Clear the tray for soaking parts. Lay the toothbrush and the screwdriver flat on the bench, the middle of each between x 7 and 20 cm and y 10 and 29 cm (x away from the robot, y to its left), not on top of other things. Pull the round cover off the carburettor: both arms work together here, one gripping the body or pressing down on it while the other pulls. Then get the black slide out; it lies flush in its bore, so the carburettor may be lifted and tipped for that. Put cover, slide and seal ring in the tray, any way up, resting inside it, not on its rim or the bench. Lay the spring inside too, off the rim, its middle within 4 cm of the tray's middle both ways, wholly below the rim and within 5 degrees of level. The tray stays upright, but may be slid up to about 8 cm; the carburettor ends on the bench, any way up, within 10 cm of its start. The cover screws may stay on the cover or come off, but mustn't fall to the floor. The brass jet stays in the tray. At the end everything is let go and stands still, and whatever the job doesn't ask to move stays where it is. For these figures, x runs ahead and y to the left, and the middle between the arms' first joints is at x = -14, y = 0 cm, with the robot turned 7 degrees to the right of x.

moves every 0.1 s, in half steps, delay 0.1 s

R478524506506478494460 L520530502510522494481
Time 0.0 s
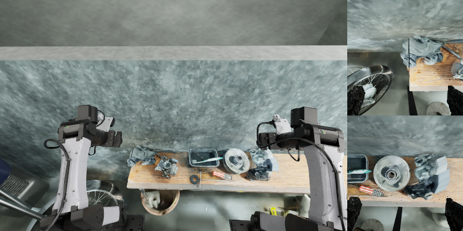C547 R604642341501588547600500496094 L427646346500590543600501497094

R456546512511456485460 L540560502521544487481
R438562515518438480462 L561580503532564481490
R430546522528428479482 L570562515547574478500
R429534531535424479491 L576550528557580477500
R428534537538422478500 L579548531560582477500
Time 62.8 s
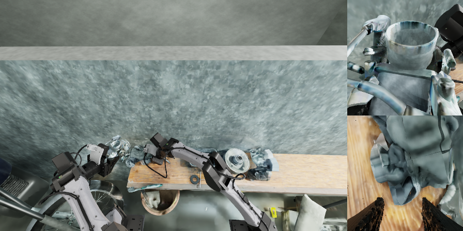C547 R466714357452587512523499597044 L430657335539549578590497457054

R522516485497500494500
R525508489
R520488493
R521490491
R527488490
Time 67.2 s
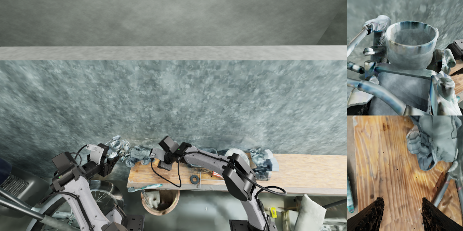C547 R478701338446583510510495599044 L430657335539549578590497457054

R494512381499458513500
R483522414498466508500
R479532444497476505500
R489544455494482499500
R499548462491486495500
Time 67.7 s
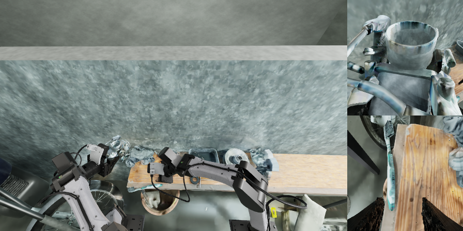C547 R475697324438578502492491599044 L430657335539549578590497457054

R505550468490490494500
R507552472491492492500
R509552473491494492500
R510552474489494491500
R511552472489494491500
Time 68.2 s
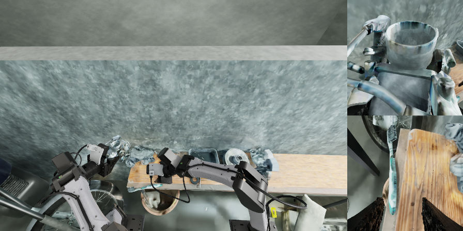C547 R474698323437578501491491599044 L430657335539549578590497457054

R509546475491494492500
R505538482492496493500
R502530492494498494500
R501520498
R502510501
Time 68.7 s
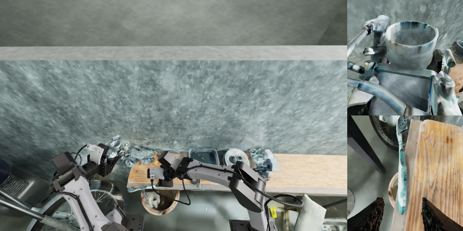C547 R476704320440580496488496599044 L430657335539549578590497457054

hold
hold
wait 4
R486510504501498498495
R472522505501496498495
R463536504502494497500
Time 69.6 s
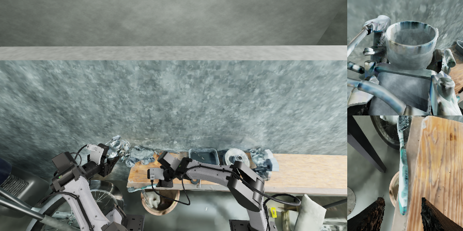C547 R475706320441581496487496599040 L430657335539549578590497457054

R459534499501494498500
R465518496502494501500
R468508500502496501500
R468502503
R468504503
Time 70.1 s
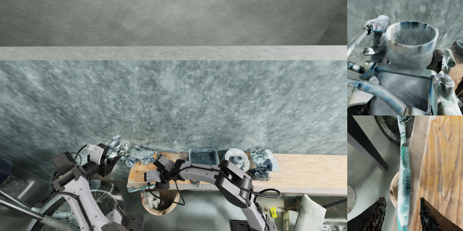C547 R470713320443582493485498599040 L430657335539549578590497457054

R476508498502498501500
R478506499
R476502502
R475500504501498503500
R473502503
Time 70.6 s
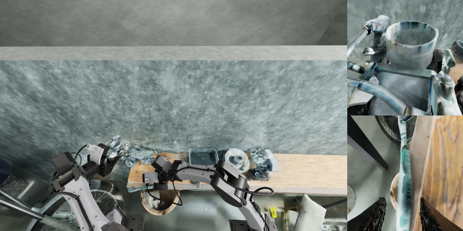C547 R468716319445583492484499599040 L430657335539549578590497457054

R477500500
R485498498
R485494498
R487494499
R487494499
R487494499
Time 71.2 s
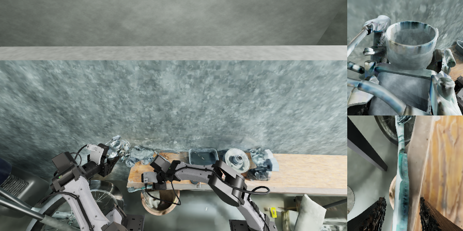C547 R467717319444583492483499599040 L430657335539549578590497457054

R489494498
R492496498
R496498500
hold
hold
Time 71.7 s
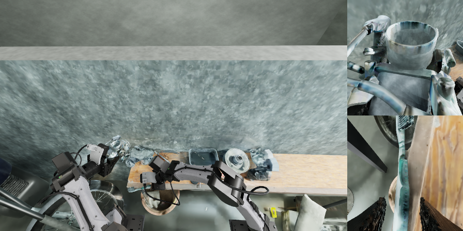C547 R466716319444582492483498598040 L430657335539549578590497457054

hold
hold
R502500501500500500461
R502500501500500500461
R502500501500500500483
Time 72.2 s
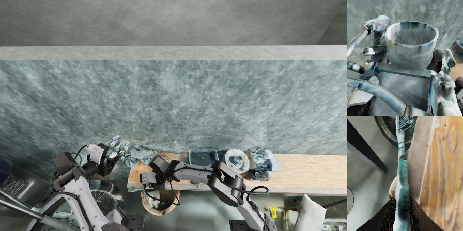C547 R465716319443582492483498598011 L430657335539549578590497457054

R503502499501500498490
R504502500501500498490
R503502499501500498490
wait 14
R503502499501502498514
R503502499501502498514
R503504499501502498512
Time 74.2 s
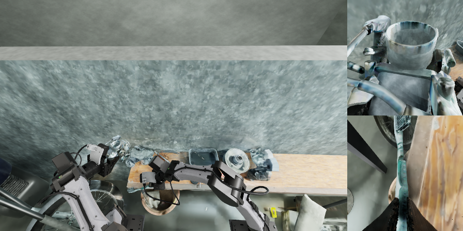C547 R465716319444582492483497598023 L430657335539549578590497457054

R503506499
R504508500
R504510500
R504510500
R504508500
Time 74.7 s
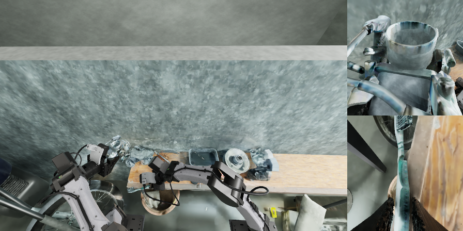C547 R465717319444583493483497598023 L430657335539549578590497457054

R502506501
R502508501
R502506501
R499504502
hold
R495498504
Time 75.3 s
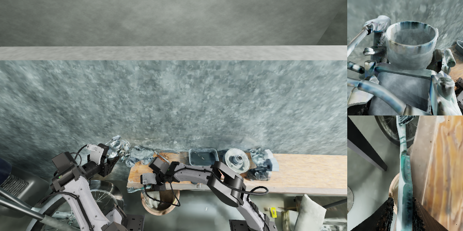C547 R466718318445583492483498598023 L430657335539549578590497457054

R496498502
hold
hold
hold
R500500500497500501492
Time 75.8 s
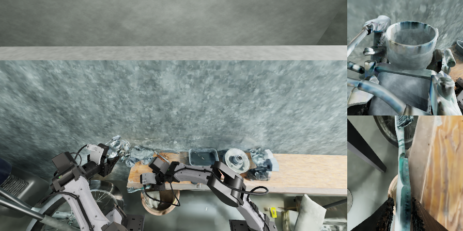C547 R466717319444582493483497598023 L430657335539549578590497457054

R500500500497500501492
R499500497497498501487
R498500496497498501489
R498500496497498501490
R499500497498498499494
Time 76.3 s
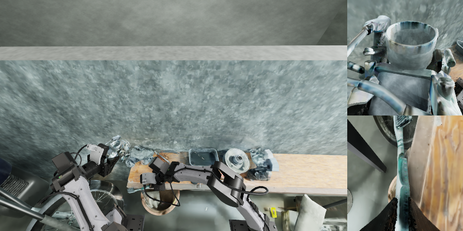C547 R466717319444582493483497598014 L430657335539549578590497457054

R499500497498498499494
R499500497500498500494
hold
hold
hold
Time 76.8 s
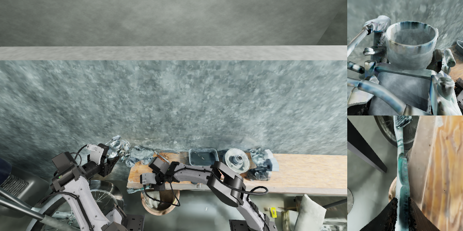C547 R465717318444582492483498598014 L430657335539549578590497457054

R500488504
R499474509
R495468525500504500490
R490464538500508500490
R485470563500516500490
R487480575499522497490
R498492556498520496490
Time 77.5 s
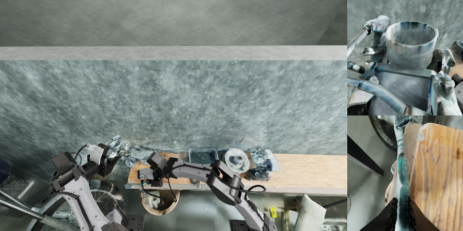C547 R461713326441581495486497599014 L430657335539549578590497457054

R502494552497522494490
R502492549500520493490
R494488554500522496490
R500488548503520495490
R507498543501518494490
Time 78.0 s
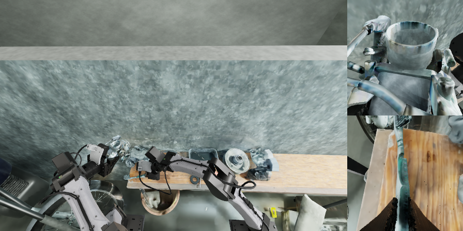C547 R458713333441581498495499600014 L430657335539549578590497457054

R508502539501516494490
R507504536503514495490
R507502532503514495490
R507502527505512496490
R507502525505510496490
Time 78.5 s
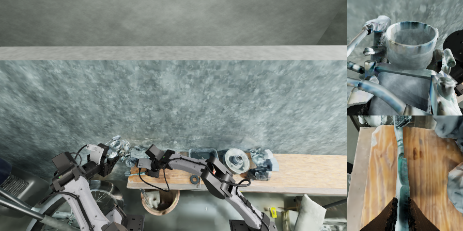C547 R458715337442582499499500600014 L430657335539549578590497457054

R507504525504508498490
R504506525505508499490
R507504525505508499490
R505504524505508499490
R505504524505508499490
R505504524505508499490
R505504524505508499490
R505504524505508499490
R506504522505508499490
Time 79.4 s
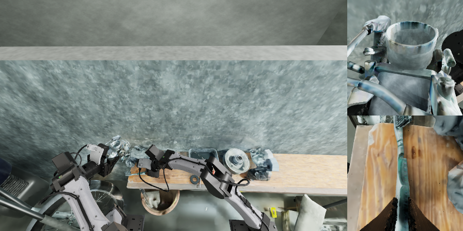C547 R458716337442582500499500600014 L430657335539549578590497457054

R505504519504506498490
R504504514
R503504506
R504504500
R504504498
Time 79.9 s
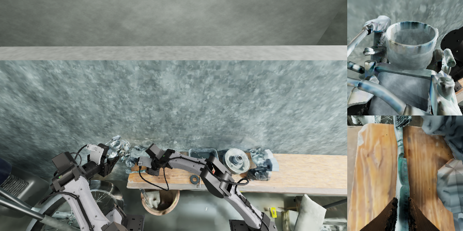C547 R458716340442581502502498600014 L430657335539549578590497457054

R504504498
R504504498
R504504498
R504504498
R504504498
R504504498
R504504498
R504504498
R504502498
R504504498
R504504498
R504504498
R504502498
R504504498499500497514
R504504498499500497513
R505466499502502504511
R500422493504502514500
R530398496504508514500
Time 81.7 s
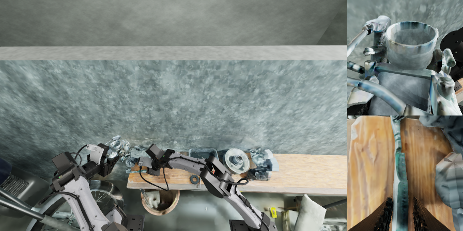C547 R460717340445584504504497600026 L430657335539549578590497457054

R560374500507514516500
R582354510511520518500
R586336524515524522500
R587342534518526524500
R590362533518526524500
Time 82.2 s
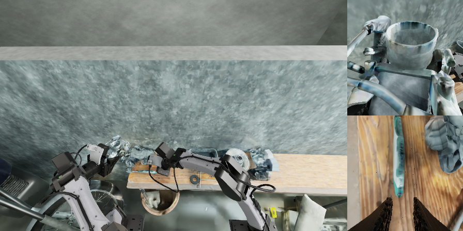C547 R479705340450586513516495599026 L430657335539549578590497457054

R598394531518526522500
R600414534519526523500
R602422540521526524500
R600424543523526525500
R596422546527524525500
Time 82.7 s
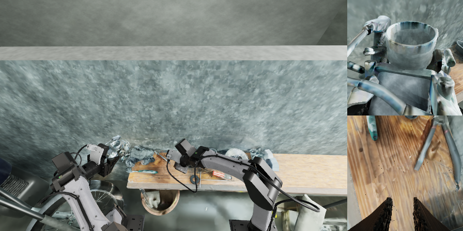C547 R506701344456587524534491594026 L430657335539549578590497457054

R596422546527522525500
R597430544528522523506
R599438545529520521506
R598452542530518520500
R599460541531516518500
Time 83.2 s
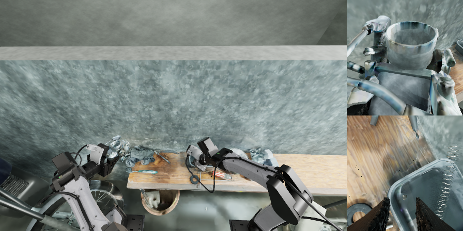C547 R533701349462585536553487584031 L430657335539549578590497457054

R564470541528510516500
R528474544524502514500
R494468543524494514500
R485472538521492512500
R481476529518492513500
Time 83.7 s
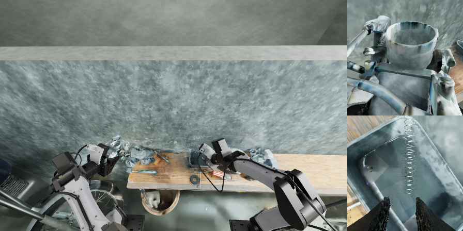C547 R545704353467584542559484579031 L430657335539549578590497457054

R483470525518492513500
R480464523517492514500
R479464520517492514500
R479464520517494514500
R477464519517494514500
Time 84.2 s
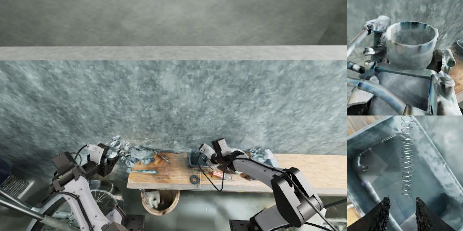C547 R545705354467584543559483579031 L430657335539549578590497457054

R479466516515494513500
R482470511512494511500
R487474506508496509500
R493478505508498507500
R496482502505498503500
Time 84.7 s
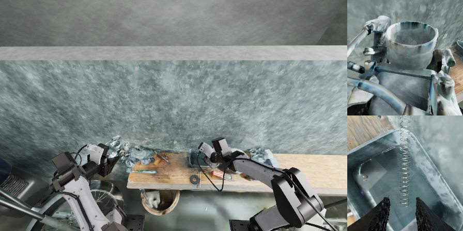C547 R543701356461579547558481579031 L430657335539549578590497457054

R499490502
R501498498
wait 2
R502508504
R505516507496498495500
R505524512495496493500
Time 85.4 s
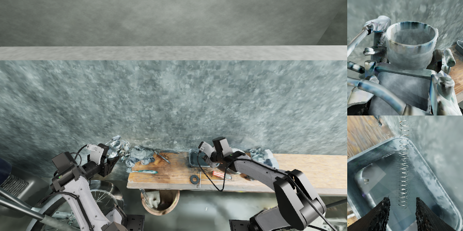C547 R543701357461579548557480580031 L430657335539549578590497457054

R504532514493496492500
R493546517490496490500
R485548522489496491500
R485538522492496493500
R484530521493496496500
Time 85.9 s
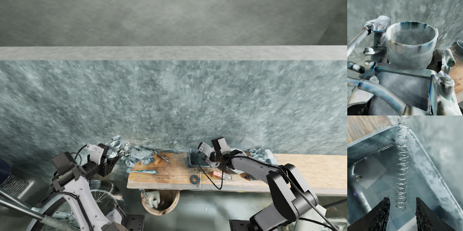C547 R543707358463583543555482582031 L430657335539549578590497457054

R483526518493498496500
R482526520493498496500
R482528515493498496500
R487526511493498496500
R488526509493498496500
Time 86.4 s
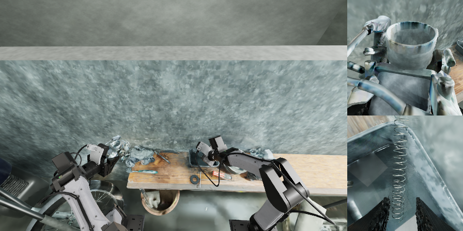C547 R542710361464584541555483582031 L430657335539549578590497457054

R487526511493498496500
R487530511493498496500
R488526509493498496500
R490522506495498497500
R490516506
